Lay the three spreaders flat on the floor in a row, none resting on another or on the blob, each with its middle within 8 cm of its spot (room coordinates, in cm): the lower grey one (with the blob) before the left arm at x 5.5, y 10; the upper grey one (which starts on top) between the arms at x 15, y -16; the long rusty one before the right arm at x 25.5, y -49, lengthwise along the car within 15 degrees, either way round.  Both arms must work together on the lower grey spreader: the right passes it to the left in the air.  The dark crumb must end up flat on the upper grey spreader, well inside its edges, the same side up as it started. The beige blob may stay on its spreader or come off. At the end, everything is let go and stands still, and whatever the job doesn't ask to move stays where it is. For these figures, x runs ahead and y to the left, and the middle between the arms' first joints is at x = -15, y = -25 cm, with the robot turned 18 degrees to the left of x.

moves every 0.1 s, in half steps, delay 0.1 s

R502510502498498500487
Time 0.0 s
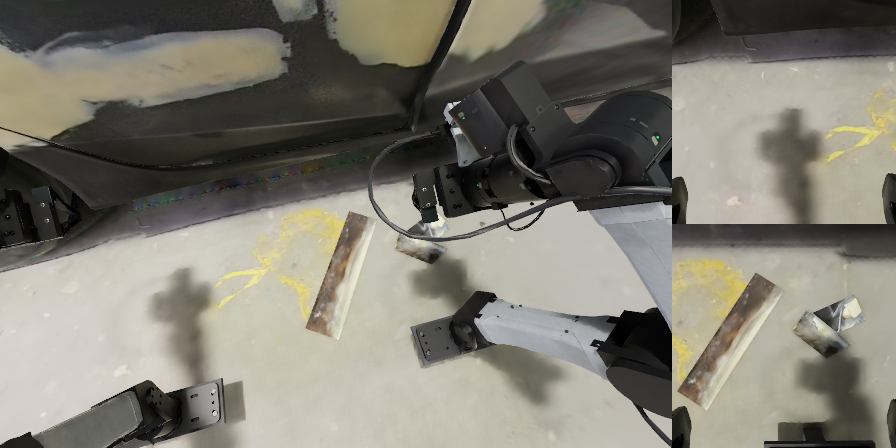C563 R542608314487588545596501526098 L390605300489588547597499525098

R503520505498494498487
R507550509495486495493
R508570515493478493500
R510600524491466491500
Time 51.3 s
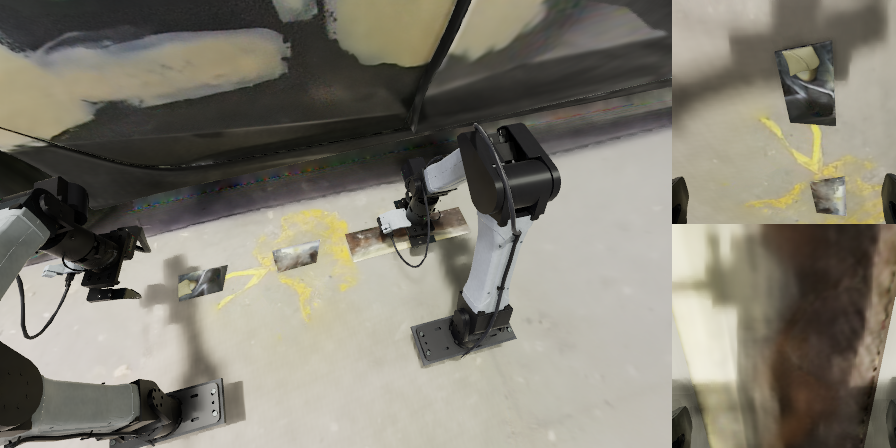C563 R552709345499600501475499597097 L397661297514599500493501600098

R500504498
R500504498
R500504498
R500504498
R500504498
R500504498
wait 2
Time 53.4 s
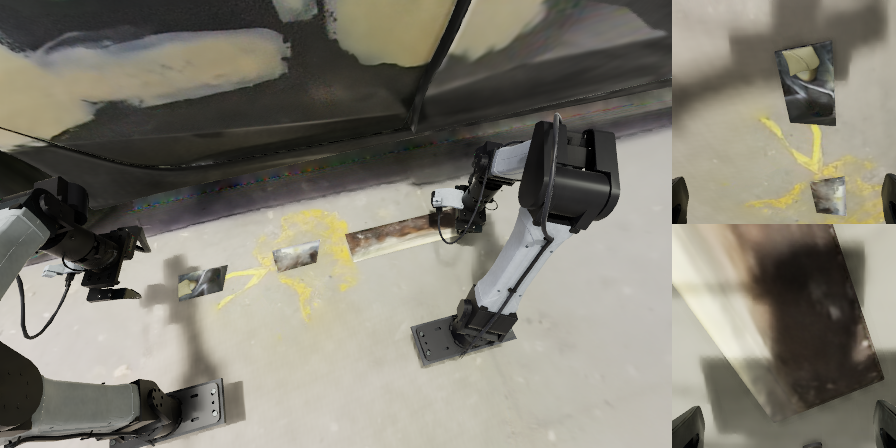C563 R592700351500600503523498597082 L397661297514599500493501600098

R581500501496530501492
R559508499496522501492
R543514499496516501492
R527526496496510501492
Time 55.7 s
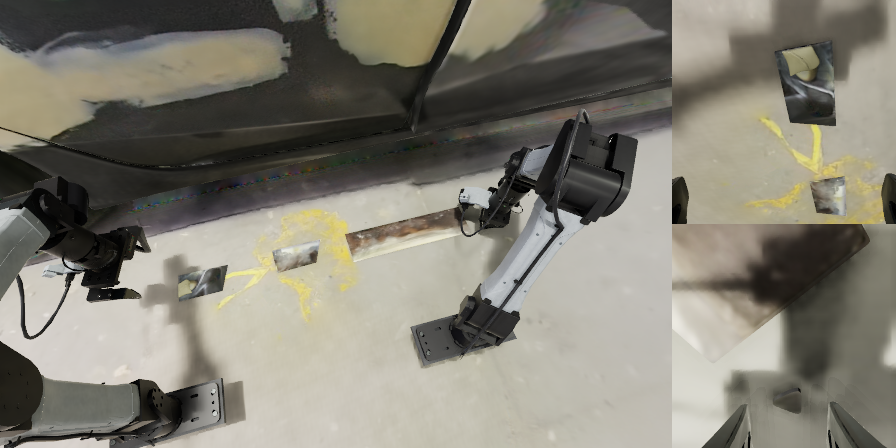C563 R608707352500600501538499593039 L397661297514599500493501600098

R503514494
R501514496
R501516496
R499516496
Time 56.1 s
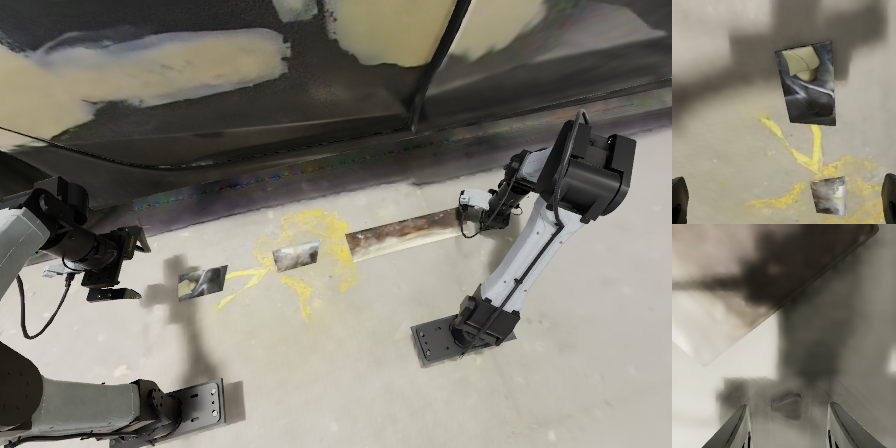C563 R609709352500600501538499593039 L397661297514599500493501600098

R499514496
R499510496
R499508496
R499508496
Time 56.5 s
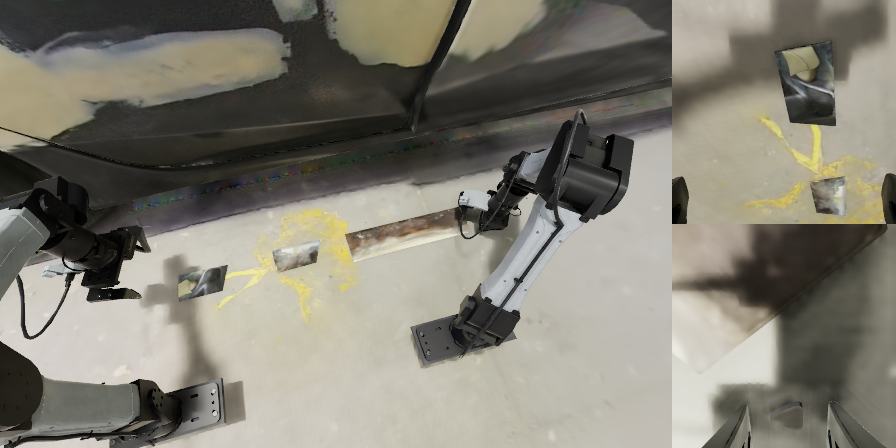C563 R609710352500600501538499593039 L397661297514599500493501600098

R499508496
R499508496498500500495
R499508496498500500495
R499508496498500500494
R500506498500500500494
R499506496500500500494
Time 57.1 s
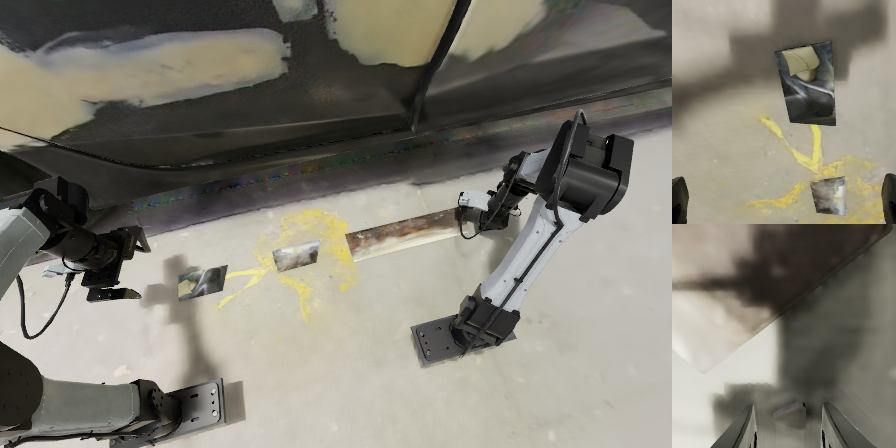C563 R609710351500600500538500593031 L397661297514599500493501600098

R499506496500500500494
R499506496498500500494
R499508496498500500494
R499506496498500500494
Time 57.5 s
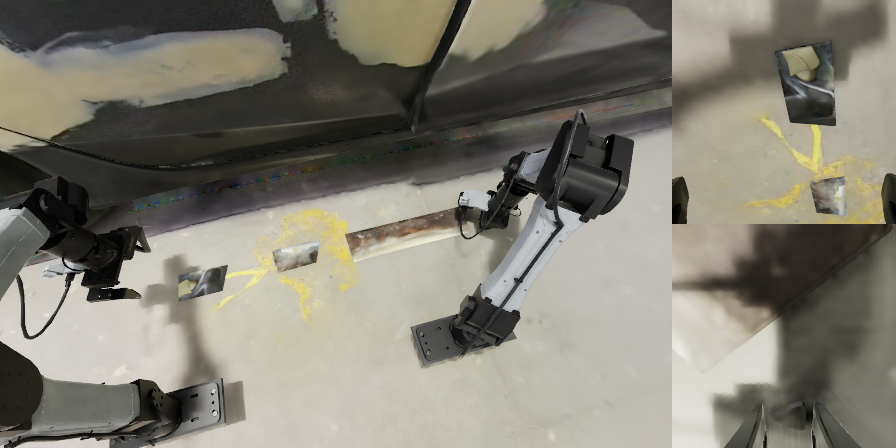C563 R609710351500600500538500593023 L397661297514599500493501600098

R499506496498500500494
R499506496498500500494
R497506495498500500494
R497506495498500500494
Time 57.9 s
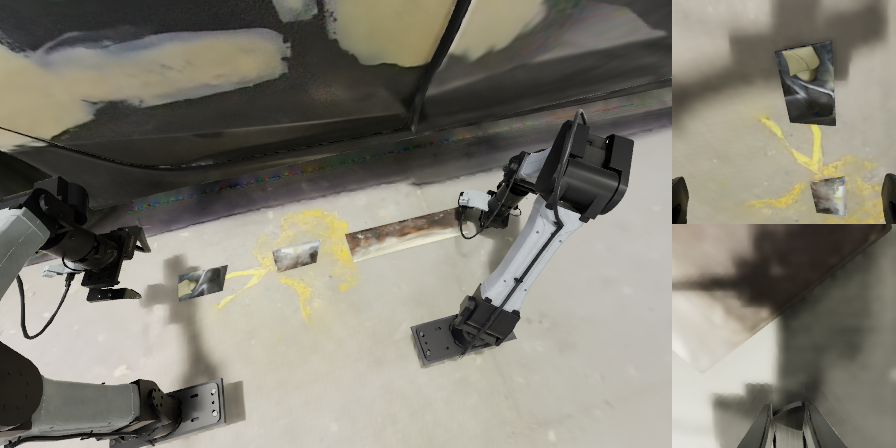C563 R609710352500600500538500593015 L397661297514599500493501600098

R499506496498500500495
R497506493498500500495
R497506493498500500495
R497506495498500500507
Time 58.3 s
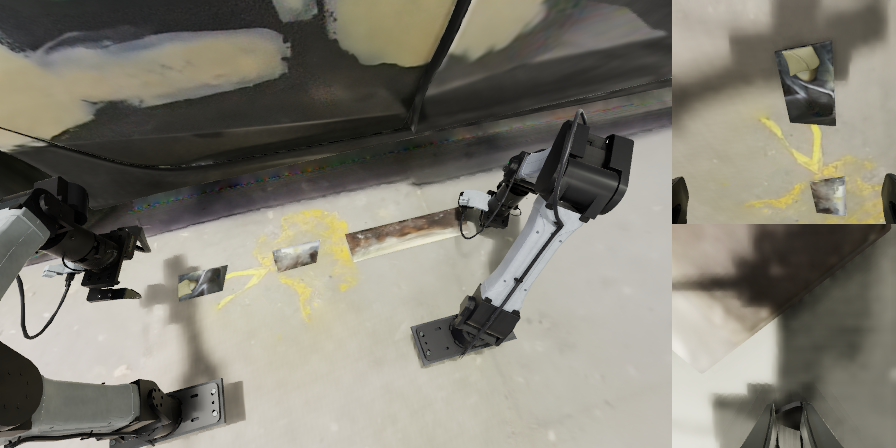C563 R609710352500600500538500593014 L397661297514599500493501600098

R497506495
R497506493
R499506494
R497506495
R497506495
R497506493
R497506493
R497500493
R497492493
R497472495
R499452496
R477432492500498500500
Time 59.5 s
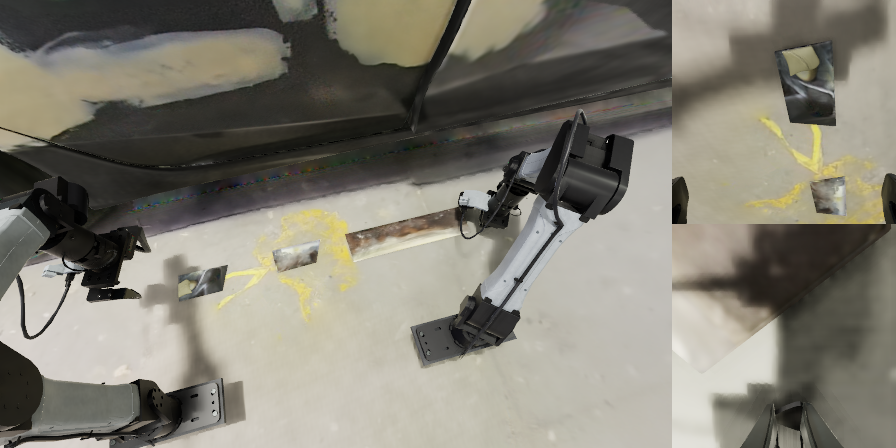C563 R609710351499600500538500593014 L397661297514599500493501600098

R457412491500494498500
R409424484502488498500
R362448476500482500500
R333474466498480502500
